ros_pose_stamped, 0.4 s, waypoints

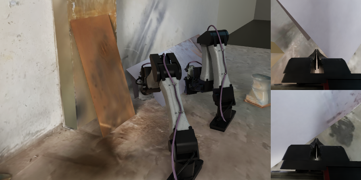R 286 -470 4, 72 -61 -32, -64 -77 1, 0. L 429 -230 19, 58 -66 -47, -76 -64 -5, 2. Camera -260 922 631, 50 -78 -39, -84 -54 -1
right_pose: {position: {x: 0.2859, y: -0.4702, z: 0.0043}, orientation: {x: 0.765, y: -0.275, z: 0.545, w: 0.203}}
right_gripper: {position: 0.0000}
left_pose: {position: {x: 0.4294, y: -0.2303, z: 0.0188}, orientation: {x: 0.773, y: -0.372, z: 0.474, w: 0.199}}
left_gripper: {position: 0.0017}

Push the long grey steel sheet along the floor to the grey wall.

right_pose: {position: {x: 0.3133, y: -0.4555, z: 0.0099}, orientation: {x: 0.775, y: -0.247, z: 0.560, w: 0.158}}
left_pose: {position: {x: 0.4140, y: -0.2101, z: 0.0770}, orientation: {x: 0.760, y: -0.342, z: 0.515, w: 0.198}}
left_gripper: {position: 0.0109}
